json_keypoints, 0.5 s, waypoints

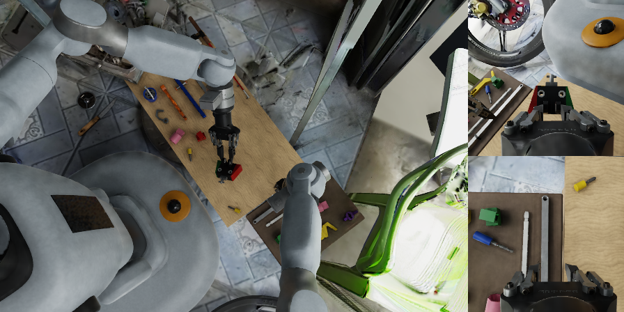R 482 -172 206, -7 2 -100, -1 100 2, 40. L 399 16 284, -37 -64 -68, -61 71 -34, 27. Camera 279 -181 1424, 13 17 -98, 81 -58 0
{"right": {"points": [490.1, -173.7, 325.3, 482.6, -201.5, 205.0, 481.7, -141.7, 206.1]}, "left": {"points": [443.5, 92.5, 365.3, 385.0, 32.8, 276.0, 413.7, -0.6, 291.8]}}

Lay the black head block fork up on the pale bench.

{"right": {"points": [491.0, -179.4, 324.1, 483.6, -208.6, 204.2, 483.0, -148.9, 204.5]}, "left": {"points": [440.9, 113.8, 364.0, 408.3, 16.7, 300.8, 425.2, 8.6, 307.8]}}
